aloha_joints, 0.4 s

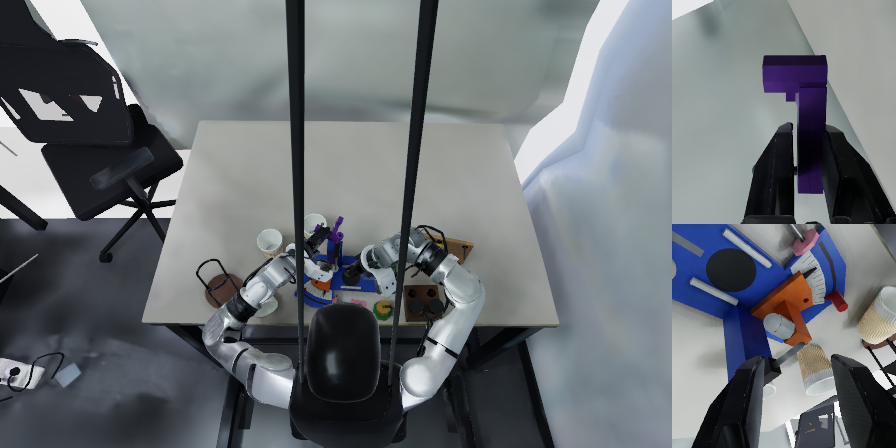R joints -110 -53 86 8 -45 -63 9, 290 -13 164, 12 45 -89, -68 69 26, 34. L joints -45 56 -22 -25 39 -2 -44, 356 56 226, 79 -56 -25, 1 42 -91, 13. Camera -117 3 1061, 51 3 -86, 3 -100 -2
[-0.792, 0.979, -0.385, -0.431, 0.674, -0.034, -0.777, 0.16, -1.927, -0.920, 1.496, 0.148, -0.791, -1.094, 0.160, 0.42]

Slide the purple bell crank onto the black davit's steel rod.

[-0.830, 0.964, -0.556, -0.537, 0.915, -0.126, -0.793, 0.00, -1.968, -1.034, 1.435, -0.082, -1.009, -1.204, 0.035, 0.43]
